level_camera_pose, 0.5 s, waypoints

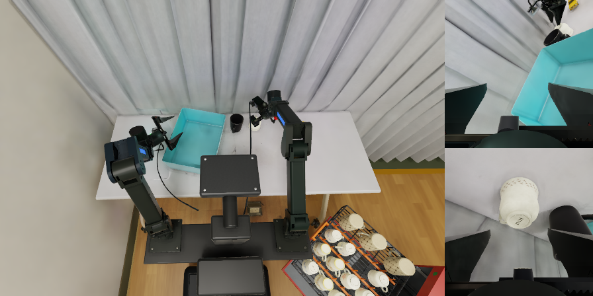R 193 905 666, -31 87 40, -79 0 -61, 80. L -210 788 533, 71 16 69, 34 78 -53, 84. Camera 993, 0 88 47, 100 0 0
R548726416469587540421500439080 L448697383571516569534578447084

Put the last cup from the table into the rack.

R547737418469587539421500439081
